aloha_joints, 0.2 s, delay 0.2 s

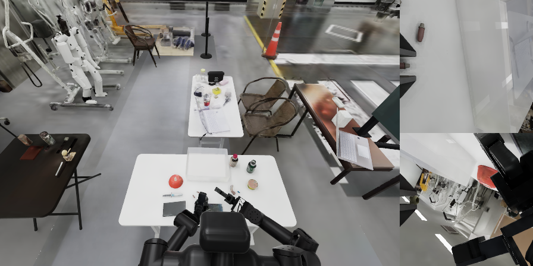R joints -22 -43 61 -93 76 2 -23, 457 -38 157, 59 81 -1, -35 26 90, 10. L joints 3 13 -33 -97 21 29 23, 453 46 19, 80 -19 -56, -23 -97 0, 25. Camera -51 77 1263, 68 1 -74, 4 -100 2
[0.058, 0.225, -0.570, -1.698, 0.368, 0.503, 0.402, 0.24, -0.382, -0.753, 1.061, -1.626, 1.318, 0.037, -0.397, 0.10]

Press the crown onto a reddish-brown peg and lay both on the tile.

[0.057, 0.233, -0.573, -1.712, 0.381, 0.515, 0.413, 0.23, -0.382, -0.753, 1.061, -1.626, 1.318, 0.037, -0.397, 0.00]
